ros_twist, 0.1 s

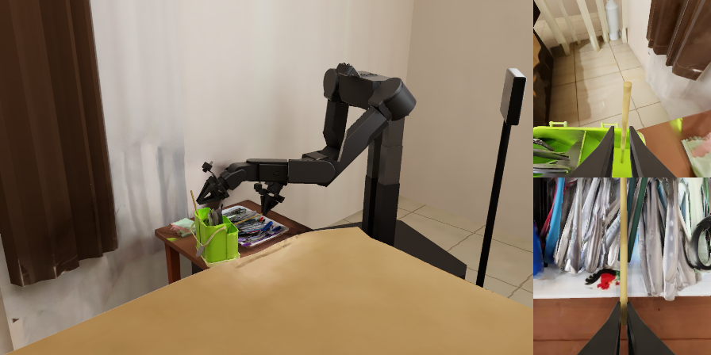R 402 -72 33, 47 18 -86, 35 -94 0, 5. L 705 94 194, 86 11 -49, 10 -99 -5, 14. Camera 1048 1676 868, -33 -88 -34, -94 35 0

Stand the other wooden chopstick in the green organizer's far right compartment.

right_twist: {linear: {x: -0.007, y: 0.001, z: 0.031}, angular: {x: 0.08, y: -0.04, z: 0.00}}
right_gripper: {position: 0.000}
left_twist: {linear: {x: -0.093, y: 0.006, z: 0.051}, angular: {x: -0.05, y: 0.11, z: 0.07}}
left_gripper: {position: 0.015}
